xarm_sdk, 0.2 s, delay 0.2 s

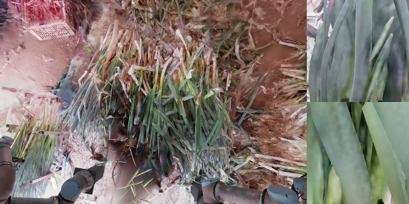R 286 -1108 485, -7 -36 -93, -100 3 6, 35. L 49 953 404, -19 -35 -92, -15 93 -32, 32. Camera 405 5 1937, 16 3 -99, 17 -99 0
right.set_servo_cartesian([285.6, -1107.9, 484.9, 176.4, -21.1, -90.7])
right.set_gripper_position(336)
left.set_servo_cartesian([49.1, 953.5, 403.8, -160.7, -13.2, -175.4])
left.set_gripper_position(315)

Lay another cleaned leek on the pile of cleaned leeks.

right.set_servo_cartesian([289.4, -1089.8, 528.6, 176.4, -21.2, -90.7])
right.set_gripper_position(332)
left.set_servo_cartesian([51.8, 958.2, 416.4, -160.8, -13.2, -175.3])
left.set_gripper_position(309)
